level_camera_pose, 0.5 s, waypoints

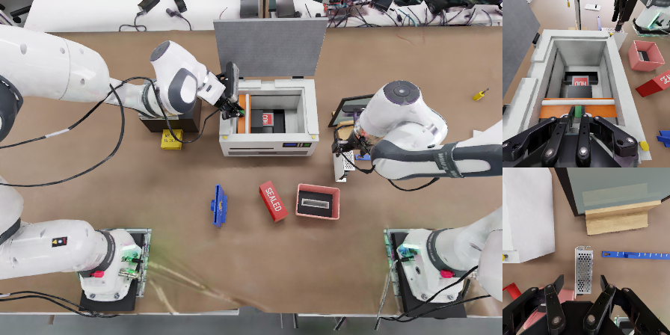R 316 817 322, 2 100 -1, 100 -2 1, 76. L -61 806 483, 53 85 0, 0 0 -100, 14. Camera 938, -2 95 32, 100 2 0
R579704331502600499600498501076 L485702371553585500500500400014

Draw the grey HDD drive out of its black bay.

R570692337496600501591503542076 L485702371553585500500500400000
